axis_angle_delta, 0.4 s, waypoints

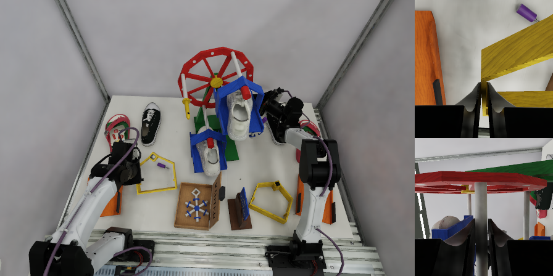R 550 -129 251, 59 80 12, -4 17 -98, 14. L 240 295 106, 51 4 -86, 16 -98 6, 5. Camera -127 33 931, 57 0 -82, 3 -100 3

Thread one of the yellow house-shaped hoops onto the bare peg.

right position: 0.0 0.0 0.0; gripper: 0.0
left position: 5.3 -2.8 3.7; rotation: 0.07 -0.99 -0.09 24.3; gripper: 0.0
